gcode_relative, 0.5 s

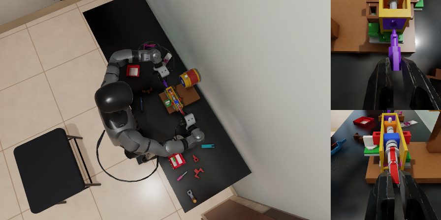R 310 -80 99, -3 95 -31, 100 3 -1, 10. L 302 139 103, 2 -64 -77, -100 -4 1, 14. Camera 87 -322 1257, 12 25 -96, 90 -44 0

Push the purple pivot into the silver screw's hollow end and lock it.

T1 G91 G1 X0.0 Y0.0 Z0.0 A0.0 B0.0 C0.0 S0.0
T2 G91 G1 X0.2 Y0.0 Z0.2 A0.0 B0.0 C0.0 S0.0
